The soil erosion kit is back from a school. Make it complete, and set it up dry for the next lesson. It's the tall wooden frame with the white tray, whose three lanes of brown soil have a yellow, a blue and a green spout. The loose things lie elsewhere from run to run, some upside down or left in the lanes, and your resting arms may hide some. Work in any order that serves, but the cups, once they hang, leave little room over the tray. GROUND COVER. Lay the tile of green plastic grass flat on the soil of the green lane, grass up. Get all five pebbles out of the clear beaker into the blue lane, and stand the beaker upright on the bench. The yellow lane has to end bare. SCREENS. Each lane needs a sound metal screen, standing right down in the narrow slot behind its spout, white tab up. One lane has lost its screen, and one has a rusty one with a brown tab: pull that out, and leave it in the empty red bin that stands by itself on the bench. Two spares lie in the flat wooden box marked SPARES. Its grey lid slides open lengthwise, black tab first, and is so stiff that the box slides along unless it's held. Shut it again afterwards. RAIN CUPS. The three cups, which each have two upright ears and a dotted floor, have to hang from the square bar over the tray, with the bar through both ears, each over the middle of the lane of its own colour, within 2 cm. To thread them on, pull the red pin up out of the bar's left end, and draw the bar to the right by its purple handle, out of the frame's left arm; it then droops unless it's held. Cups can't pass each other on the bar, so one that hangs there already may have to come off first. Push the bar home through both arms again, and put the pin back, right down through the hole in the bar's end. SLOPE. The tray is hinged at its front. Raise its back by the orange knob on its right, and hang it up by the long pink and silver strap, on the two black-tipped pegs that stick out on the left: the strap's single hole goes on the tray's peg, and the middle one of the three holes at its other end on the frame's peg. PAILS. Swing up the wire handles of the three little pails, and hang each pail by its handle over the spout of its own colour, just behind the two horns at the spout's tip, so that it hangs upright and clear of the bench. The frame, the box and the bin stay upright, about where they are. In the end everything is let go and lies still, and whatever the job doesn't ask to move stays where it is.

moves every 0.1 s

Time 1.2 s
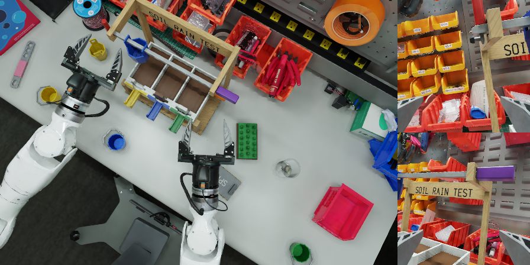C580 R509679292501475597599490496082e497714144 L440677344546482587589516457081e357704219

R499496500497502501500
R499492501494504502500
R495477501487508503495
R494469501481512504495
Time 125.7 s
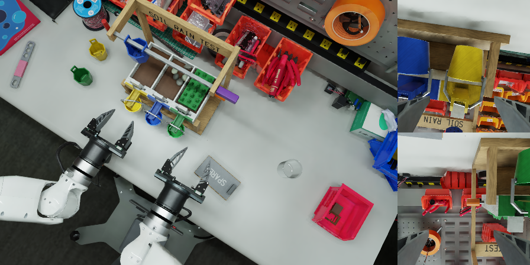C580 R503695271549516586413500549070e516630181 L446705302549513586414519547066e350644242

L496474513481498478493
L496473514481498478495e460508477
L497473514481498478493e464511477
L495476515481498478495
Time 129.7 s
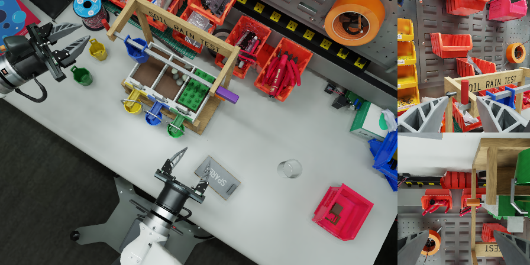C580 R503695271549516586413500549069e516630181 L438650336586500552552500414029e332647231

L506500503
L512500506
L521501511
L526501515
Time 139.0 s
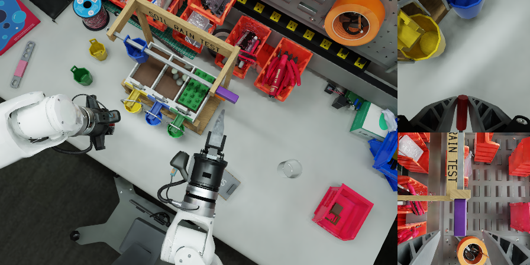C580 R517657290524499597499400500045e535666150 L438713293513599511519508402011e365621241

L500542496488504514490e568493505
Re498507501 L495532504493502511490
Re498507501 L499528503496501506490
L501520501
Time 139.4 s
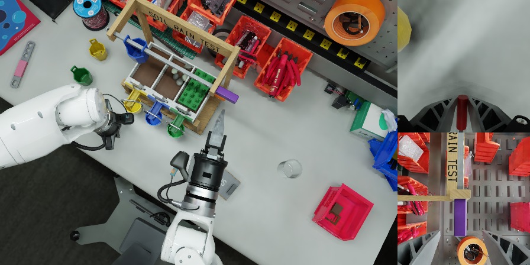C580 R517657290524500597500400500045e535668150 L436727292500600500516500401011e383621243

L503513501e515499498
L504504502e512495497
L500498505
L502497503
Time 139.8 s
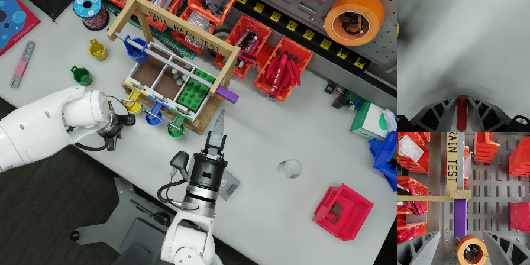C580 R517657290524500597500400500045e535668150 L436730292500600499515499401011e386621243

L503497502
L503497502
L503497502
L503498501
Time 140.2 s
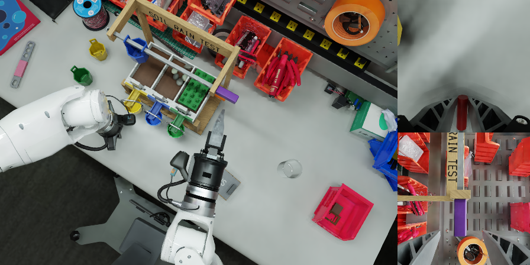C580 R517657290524500597500400500045e535668150 L436729293500600500515500401011e386621243

L503499501
L502499500
hold
hold
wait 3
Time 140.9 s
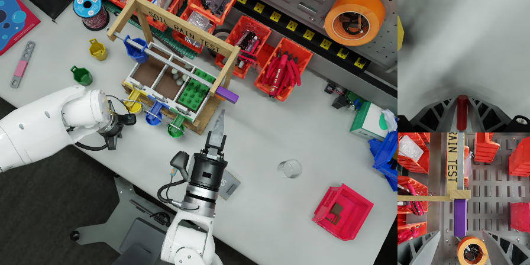C580 R517657290524500597500400500045e535668151 L437729293500600500515500401011e386621243

R502501509 L500500500500500500525
R505502517 L500500500500500500525
R508500526 L500492500500500500518
R509500532 L500484500e508485492
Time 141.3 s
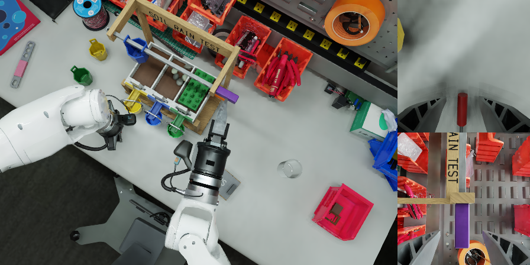C580 R520658298524500597500400500045e533669155 L438727292501600499515499401034e385619242

R507499527 L501466503503497498500e499473486
R505500518 L499452506506496496500
R502499509500500500460 L504453509510491487511
R501500503500500500460 L507461511513486481511
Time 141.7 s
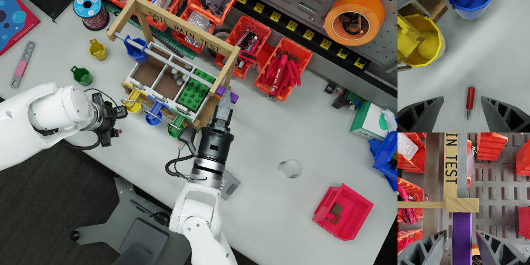C580 R521657304524500597500400500024e531669161 L439711296513598512526508404041e376610236

R500500500500500500469 L509465510513486479514e452482481
R500500500500500500483 L513464511513487479509e462483479
R500500500500500500483 L508464517514486481513
R500500500500500500483 L511466518514485480509
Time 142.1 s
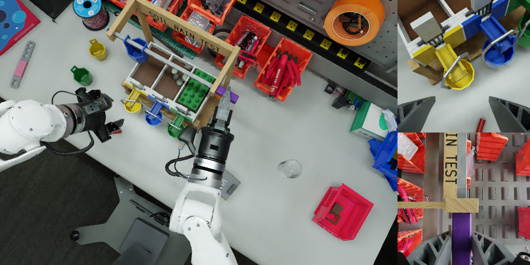C580 R521657304524500597500400500018e531668161 L445695303537585537550515415058e359606230

L515466518514485480512
L517466518514486480509
L517467519514487480510
L517468519513487480507
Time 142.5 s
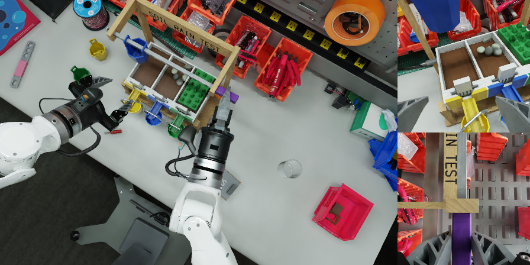C580 R521657304524500597500400500018e531668161 L452680313549560563572514432071e352608229

L517470518512487481500
L516471517512487481500
L514478513510489484500
L512484509508491488500
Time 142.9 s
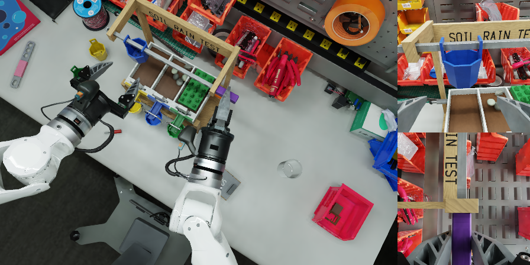C580 R521657304524500597500400500018e531668161 L457668320548536580585504447073e354610232

L508490506505495493500
L506495503503497496500
L502498503502498498500
L502501500
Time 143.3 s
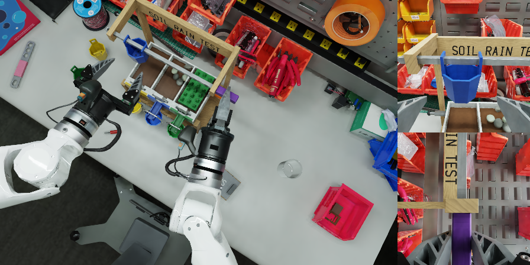C580 R521657304524500597500400500018e531668161 L459665322546528584588500452073e358611234

hold
hold
L504503508
L508506515
L512509524
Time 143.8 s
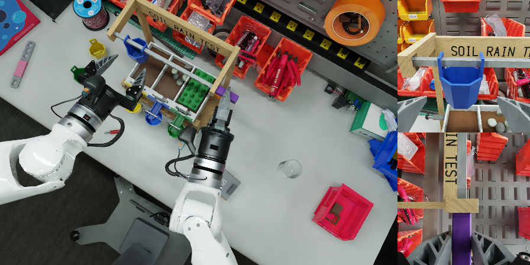C580 R521657304524500597500400500018e531668161 L461666326546528584588500452073e361612235

L515512530
L511510525
L507508517
L504503508500500500460
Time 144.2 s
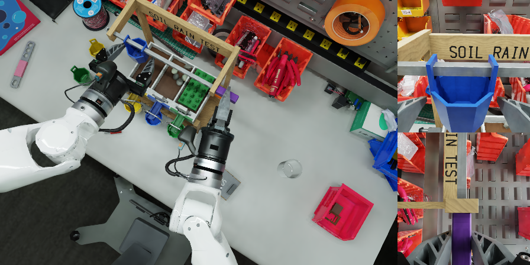C580 R521657304524500597500400500018e531668161 L465669334546527584588500452066e367615239

L502502502500500500460
L501501500500501500474
L501500500500501500487
L499501501500500500487
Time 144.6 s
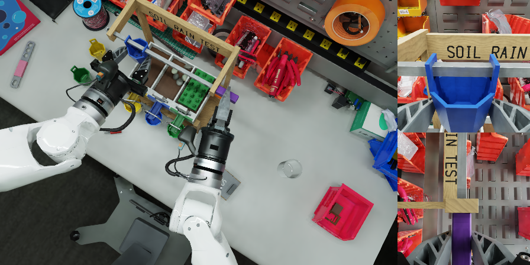C580 R521657304524500597500400500018e531668161 L466669334547527584587500451047e368615239

L498501501500499500487
hold
hold
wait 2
R507500496 L501500500
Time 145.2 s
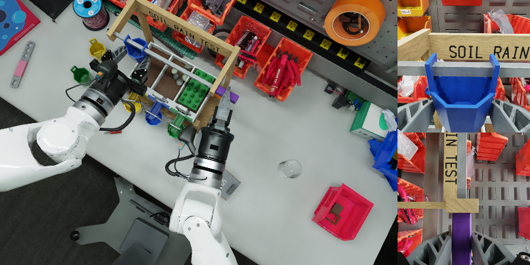C580 R521657304524500597500400500018e531668160 L466669335546527584588500452047e368615239

R513500492 L502499499
R527500485 L502499499
R536500480
R543500477
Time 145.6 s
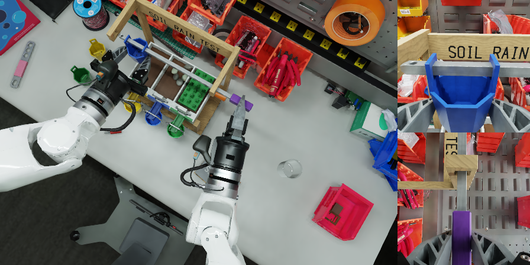C580 R531657298523500597500400500018e534667152 L466669335546527584588500452047e368615239

R542500477
R539500479
R536500480
R528500485
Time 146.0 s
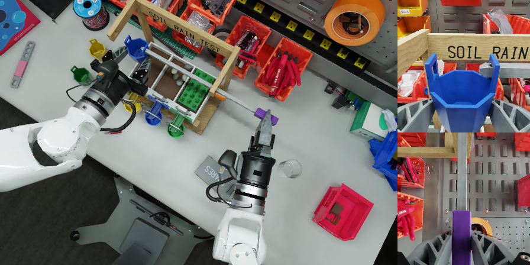C580 R545657291523500597500400500018e537666142 L466669334546527584588500452047e368615239

R522499490
R511499495 L497502494500502500490
R505499498 L494504488500503500490
R502500500 L487511474500506500490
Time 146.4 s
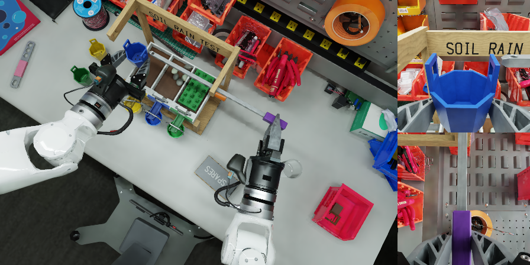C580 R549657289524500597500400500018e538665140 L465670330549527583586500448047e364615238

L484516461500509500490
L483528453498511500490
L485533449499512500490
L487540450499511500490
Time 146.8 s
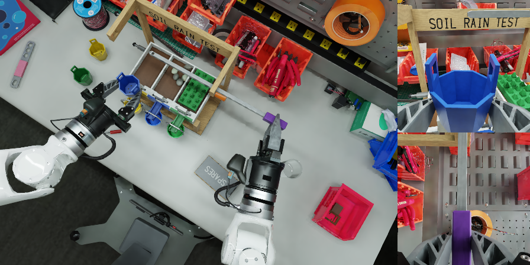C580 R549658289524500597500400500018e538666140 L459680312562526574576501435047e351618235

L489545451498511500490
L491549454498511500490
L492552456498511500490
L494555459498512501490
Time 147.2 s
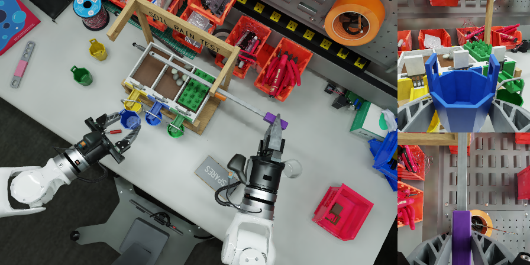C580 R549658289524500597500400500018e538666140 L458698293574526561563501423046e346624236

L494557462498512501490
L494553471498511501490
L495550478498510501490
L496540487499507501490
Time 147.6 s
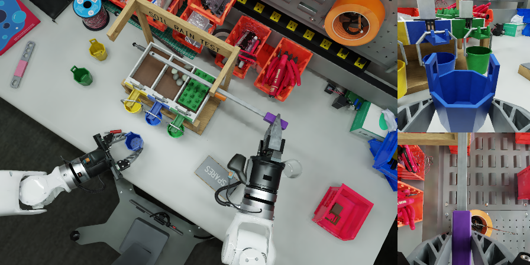C580 R549658289524500597500400500018e538666140 L457715282583526549551500414046e349632240

L497535492499504501490
L499523497e500521504
L500517498e496518502
L499507501
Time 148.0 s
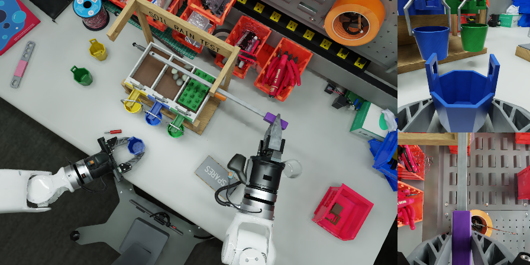C580 R549658289524500597500400500018e538666140 L456727280584528546548500412046e350639242

L499502500
hold
hold
hold
L500499500500500500520
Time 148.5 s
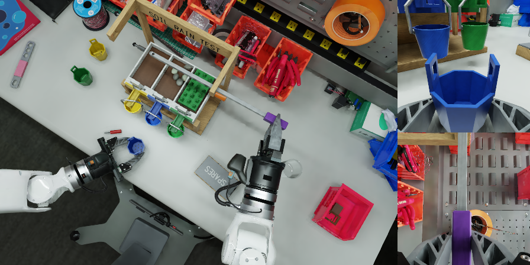C580 R549658289524500597500400500018e538666140 L456727280584528546548500412049e350640242

L500500500500500500520
L500500500500500500514
hold
hold
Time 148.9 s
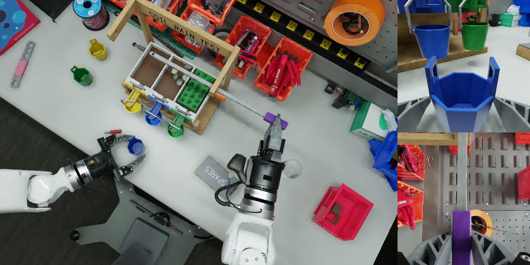C580 R549658289524500597500400500018e538666140 L456727280584528546548500412065e349640241

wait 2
L494496496
L487493493
L470487489
L456481486500498500500e440497458
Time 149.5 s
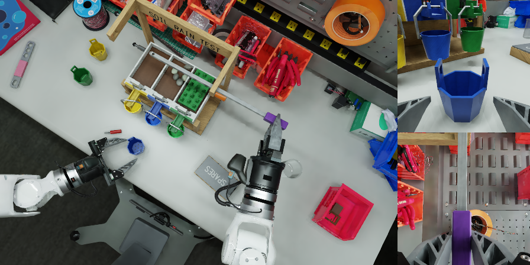C580 R549658289524500597500400500018e538666140 L448723276584528546547501412065e340638236

L451487514500492499500e448504460
L454494542500488497500
L455498556502488498506
L455500557502488499506
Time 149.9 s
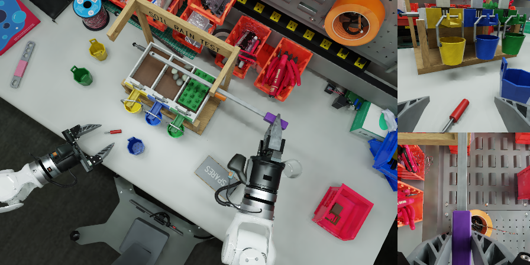C580 R549658289524500597500400500018e538666140 L429721291578525558560499420069e327640225

L455501557502487499505
L455501555502488499500
L456502553502489499500
L456501553502488499500
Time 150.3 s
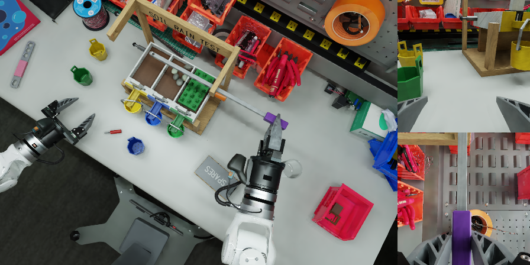C580 R549658289524500597500400500018e538666140 L411721314567522571573499432072e326643224

L464502544501490500500
L472501536501493500500
L482501524501495500500
L489501515501497500500
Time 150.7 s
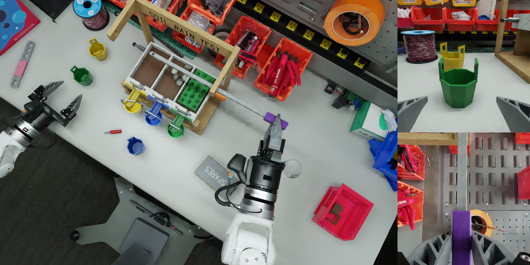C580 R549658289524500597500400500018e538666140 L400721327560521578579499439072e328644227

L496501506e499504500
L499501502e498503498
hold
hold
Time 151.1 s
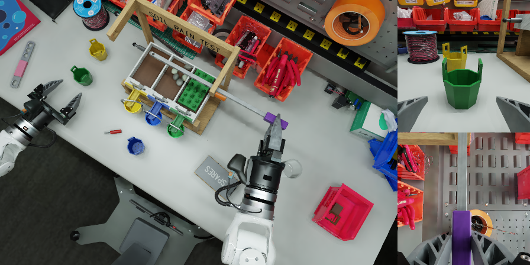C580 R549658289524500597500400500018e538666140 L400721327559521578580499439072e329645227

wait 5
L505502507
L510504513
L519505520
L522508525
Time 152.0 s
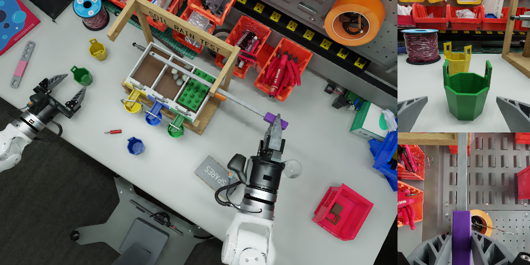C580 R549658289524500597500400500018e538666140 L403723335559521578580499440072e335645233

L519507519
L513506512
L506503506500501501464
L504500501500501501464
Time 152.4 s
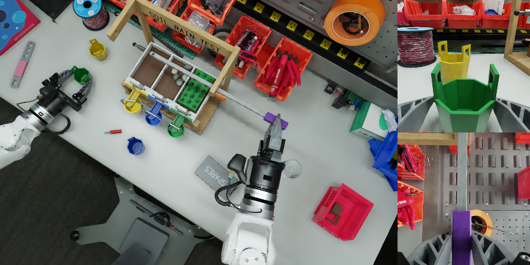C580 R549658289524500597500400500018e538666140 L408725339559521578580500440054e341646238

L502500500500500500477
L502500500500500500488
L502500499500500500488e497503498
L502499499500500500488e497503498
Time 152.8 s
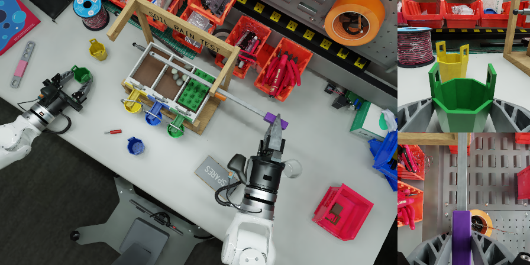C580 R549658289524500597500400500018e538666140 L408725339559521578580500440049e340647237

hold
hold
hold
hold
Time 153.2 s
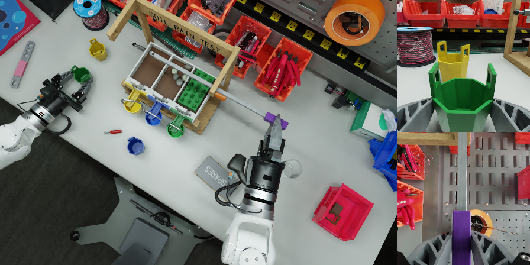C580 R549658289524500597500400500018e538666140 L408725339559521578580500440049e340647237

hold
hold
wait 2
R496500502 L499493500
R491500505 L500486500
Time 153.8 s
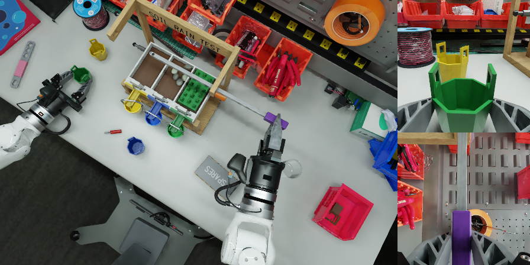C580 R549657289525500597500400500018e537666140 L408723339559522578580500440049e338646236

R491500504 L502472487
R493500502 L505464472501498500490
R497500501 L520455470500496498490
R497500501 L536450473500497498490
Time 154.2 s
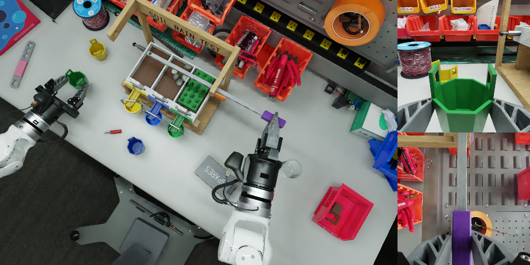C580 R548657290525500597500400500018e537666141 L412710330555523581583501444049e330641228

R497500501 L547445480501499498490
R497501501 L548448486501499498490
R497501501 L551449492501499499490
R498500500 L553451496501499499490
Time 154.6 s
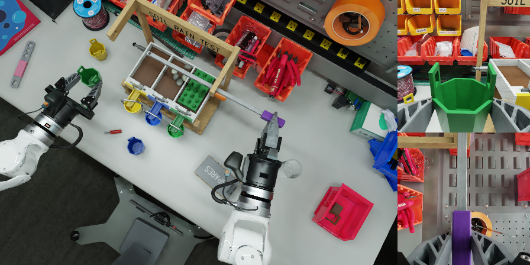C580 R547657290525500597500400500018e537666141 L430690326552522583585499447049e334633230

L555452501
L555455504501500500490
L553459511501498501490
L553461515502498500490
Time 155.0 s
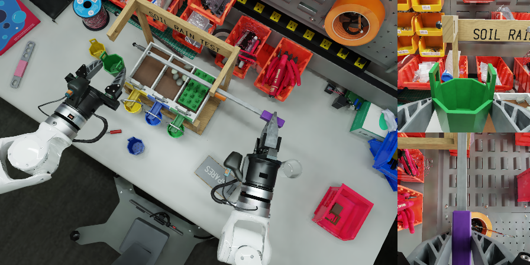C580 R547657290524500597500400500018e537666141 L449676328550522584586499449049e348623236

L543471518
L534480519501499500490
L521489515
L515492509
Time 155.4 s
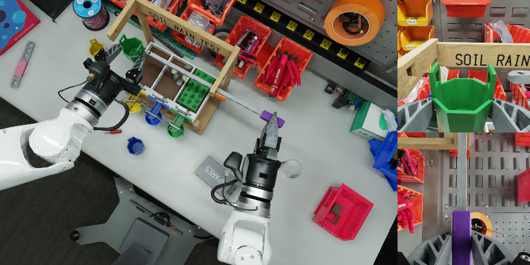C580 R547657290524500597500400500018e537666141 L463666335548521585587499451048e362620240

L506497505
L503499501
hold
hold
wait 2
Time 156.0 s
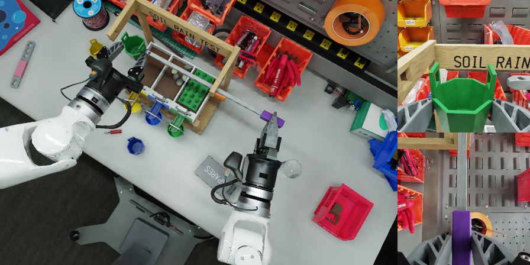C580 R547657290524500597500400500018e537666141 L464666336548521585587500451048e363620240

hold
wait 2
L499500498501498500490
L497500496501497499490
R498500501 L501502495
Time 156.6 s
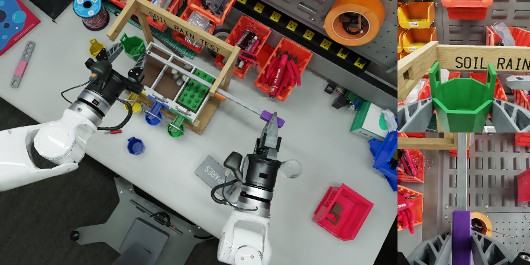C580 R547657290524500597500400500018e537666141 L464666335546520586588499453048e364620241

R497500502 L503501497
R494500503 L505500497
R493501504 L506499496
R495501503 L505500497
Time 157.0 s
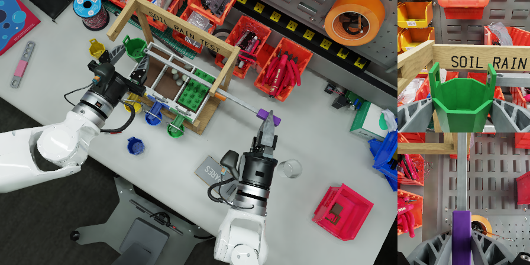C580 R545657291524500597500400500018e537666142 L465666334546520587588499453048e365619241

R496501503 L505500497
R495500504 L505500497
R495500503 L505500497
R496500503 L506500497
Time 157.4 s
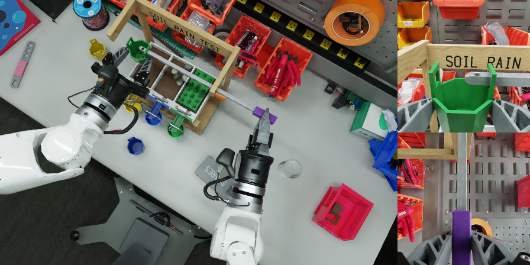C580 R542657292524500597500400500018e537666144 L467666333546520586588499453048e367619241

R496500504 L506500496
R496500503 L505499497
R496501503 L505500497
R496501504 L506500496
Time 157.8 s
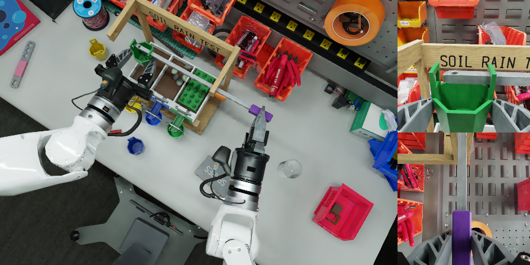C580 R540657293524500597500400500018e536667145 L470666332546520586588499453048e368619241

R496501503 L506499497
R497500503 L506499497
R496500503 L505500497
R497500503 L504500497
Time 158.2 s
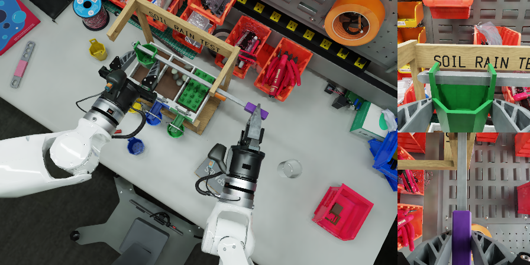C580 R538657295524500597500400500018e536667147 L472666330546520586588499453048e370619241

R498500502 L504500498
R498500502 L504500498
L502499499
L500499500
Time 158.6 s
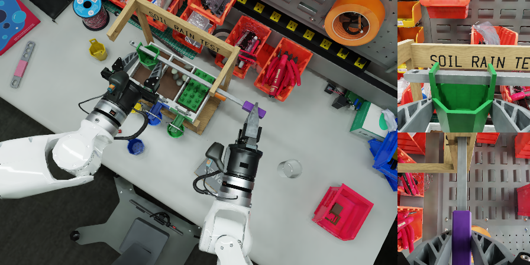C580 R537657295524500597500400500018e536667148 L473666330546520586588499453048e371619242

hold
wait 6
L500501500500500500514
L500501500500500500511
L497500494500500500507
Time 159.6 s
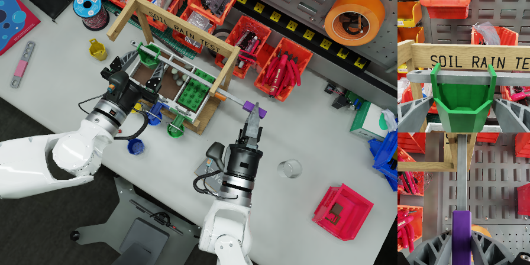C580 R537657295524500597500400500018e536667148 L473666330546520586588499453058e371619242

L493499487
L485499472
L478499460
L477518455500502500500
